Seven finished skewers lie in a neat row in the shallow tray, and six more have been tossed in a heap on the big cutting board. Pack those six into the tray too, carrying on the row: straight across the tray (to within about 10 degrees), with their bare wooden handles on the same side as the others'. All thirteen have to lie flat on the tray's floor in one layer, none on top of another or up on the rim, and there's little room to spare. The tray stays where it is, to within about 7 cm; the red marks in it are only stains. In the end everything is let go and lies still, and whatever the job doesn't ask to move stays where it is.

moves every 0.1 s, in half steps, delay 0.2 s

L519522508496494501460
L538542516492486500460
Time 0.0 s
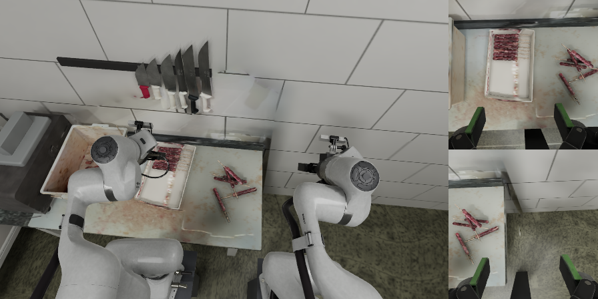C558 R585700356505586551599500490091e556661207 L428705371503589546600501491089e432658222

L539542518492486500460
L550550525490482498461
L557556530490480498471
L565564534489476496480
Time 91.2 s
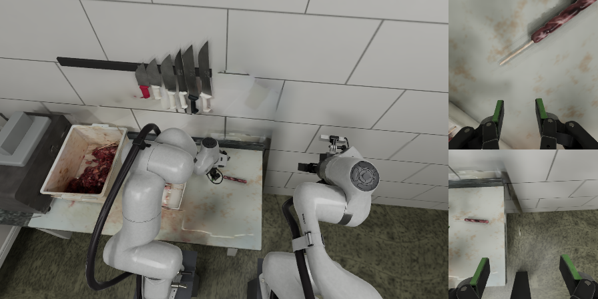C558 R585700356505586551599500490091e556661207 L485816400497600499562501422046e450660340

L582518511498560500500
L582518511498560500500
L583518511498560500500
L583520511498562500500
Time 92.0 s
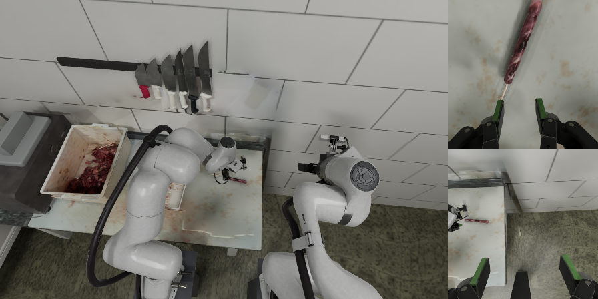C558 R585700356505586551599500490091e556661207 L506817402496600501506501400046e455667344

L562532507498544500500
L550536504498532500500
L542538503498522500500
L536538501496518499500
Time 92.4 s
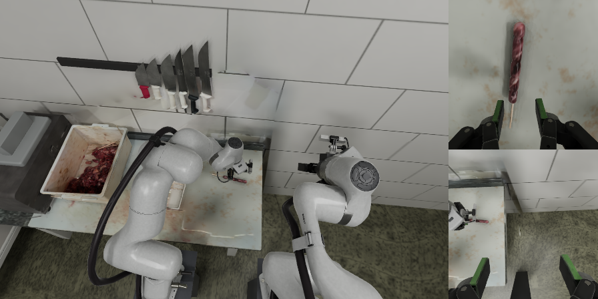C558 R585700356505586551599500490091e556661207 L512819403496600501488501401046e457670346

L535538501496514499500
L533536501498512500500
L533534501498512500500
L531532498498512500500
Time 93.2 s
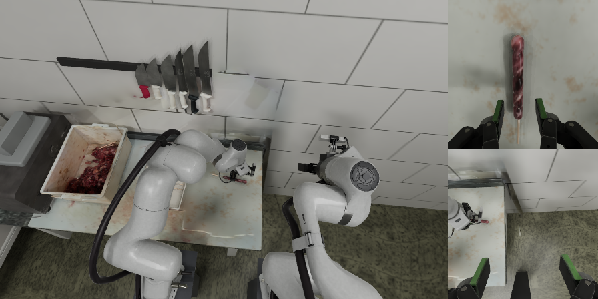C558 R585700356505586551599500490091e556661207 L516824404497600501480500402046e459675348

L519516498498506500500
L519514498498506500500
L519514496498506500500
L517514495
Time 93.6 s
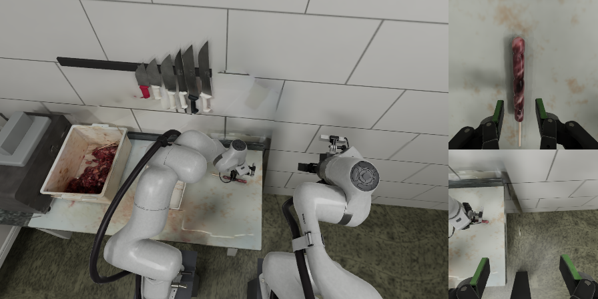C558 R585700356505586551599500490091e556661207 L517825404497600501479500402046e460677349

L513510497
L506506499
hold
L498498502
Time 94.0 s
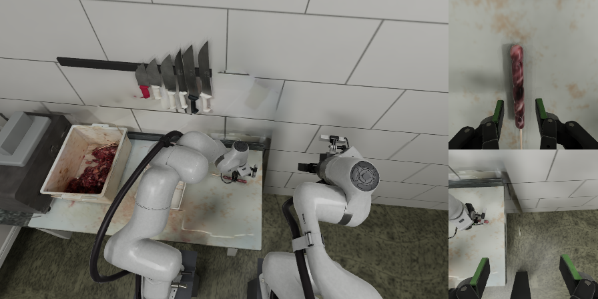C558 R585700356505586551599500490091e556661207 L519827404497600501477500403046e461678349

L496496499
L496496497
L496498497
L498496498
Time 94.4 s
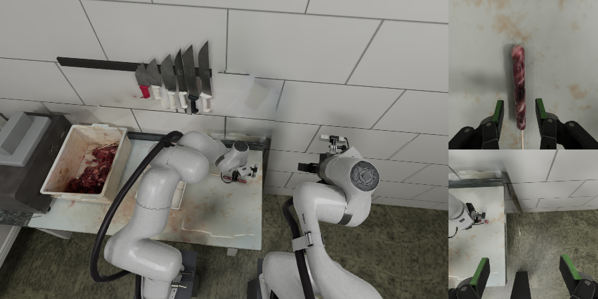C558 R585700356505586551599500490091e556661207 L519827404497600500477500403046e461679349

L498496498
L498496498
L498496498
L498496498
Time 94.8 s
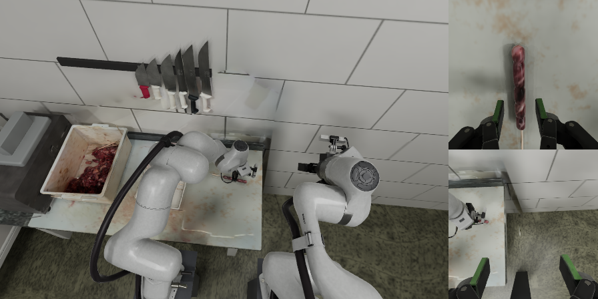C558 R585700356505586551599500490091e556661207 L519827404497600500477499403046e461679350

L498522498
L498548500
L498562500
L504570501
L511556506
L514540511
L516524513505500497500
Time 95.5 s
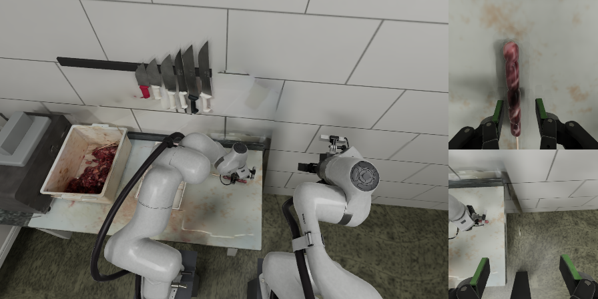C558 R585700356505586551599500490091e556661207 L516834402495600498477497403046e462682351

L515514515505500497500
L514512513505500497460
L512514511505500497460
L511516508505500497460
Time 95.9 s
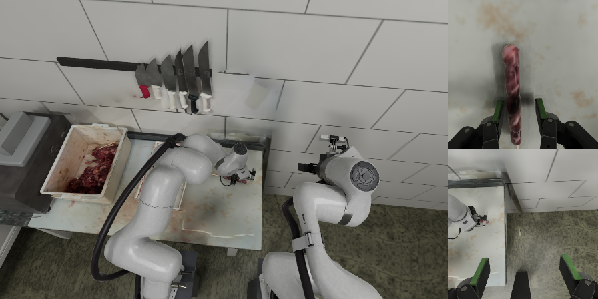C558 R585700356505586551599500490091e556661207 L517835403495600499477498403038e463684351

L507514506505500497466
L503494505502500498476
L501474504502500498482
L502450502502500498483
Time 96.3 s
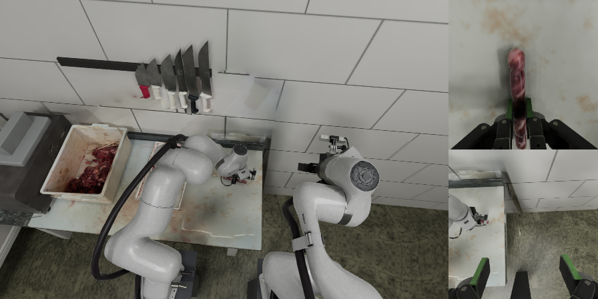C558 R585700356505586551599500490091e556661207 L518836403496600500477499403017e464685351

L502428502502500500484
L498418498
L492414490
L484434480
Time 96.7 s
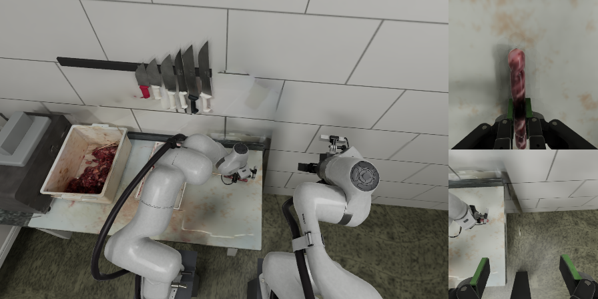C558 R585700356505586551599500490091e556661207 L521830407497600503477502403016e463682350

L481452476495498503490
L479468473493498503490
L481478472493498503490
L483480474493498503490
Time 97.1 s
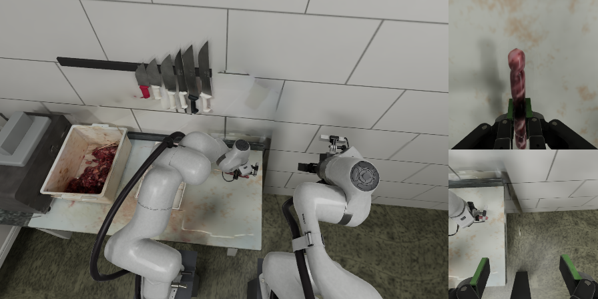C558 R585700356505586551599500490091e556661207 L520826407497600503476503403016e462679349

L484478476493498503490
L486478481
L490480488
L493488493
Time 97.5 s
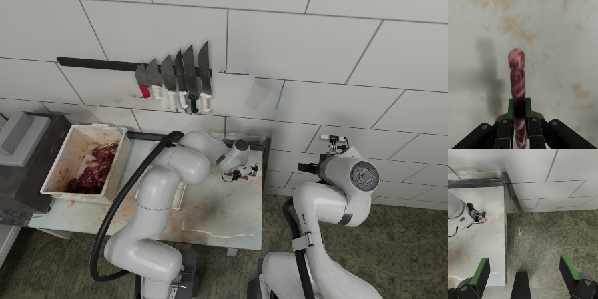C558 R585700356505586551599500490091e556661207 L519825405497600501477500403016e461677349

L499496496
hold
L502506500
L504506503
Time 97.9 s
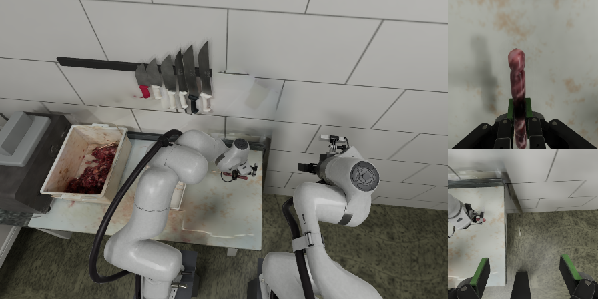C558 R585700356505586551599500490091e556661207 L518822404496600500478499403016e460675348

L503506505
L503504505
L503504505
L503504505
L503504505
L503504505
L485498501500484498490
L467490499500468498490
L448482495502452500490
